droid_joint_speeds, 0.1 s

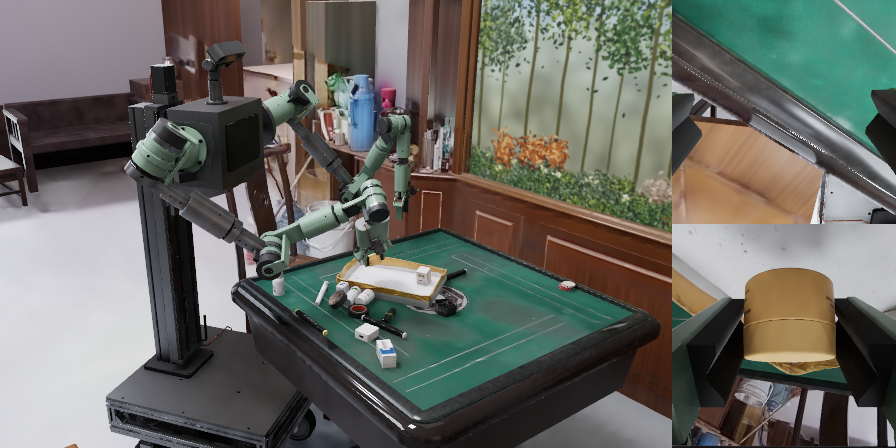R joints 145 -110 -77 -66 22 110 76, 429 57 95, -12 53 -84, -74 -61 -28, 40. L joints 49 82 -89 -108 -31 141 -37, 421 437 107, 3 -4 -100, 2 -100 4, 75. Camera 936 -1678 866, -32 88 -34, 94 34 0

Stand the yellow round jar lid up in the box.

[0.17, 0.17, 0.01, 1.26, 0.75, -0.52, 0.62, 0.56, 0.00, 0.00, 0.00, 0.00, 0.00, 0.00, 0.00, 0.00]
